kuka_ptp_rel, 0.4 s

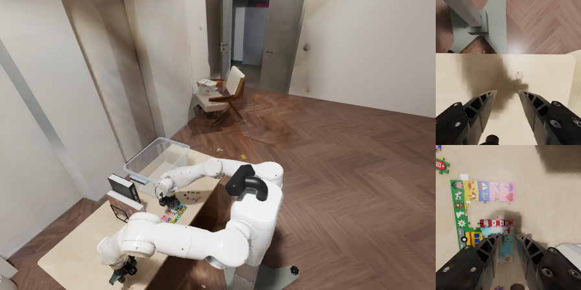R joints -8 -95 -41 -31 46 22 55, 547 -22 16, 8 2 -100, 99 9 8, 27. L joints -31 -59 93 -80 29 -38 5, 419 393 72, 0 0 -100, -11 99 0, 39. Camera -158 501 1169, 43 -67 -61, -84 -54 0

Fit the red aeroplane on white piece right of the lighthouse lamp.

R: PTP_REL {A1 -0.04, A2 -0.08, A3 -0.01, A4 0.14, A5 -0.01, A6 -0.02, A7 0.05}
R: GRIP(23.1)
L: GRIP(39.7)
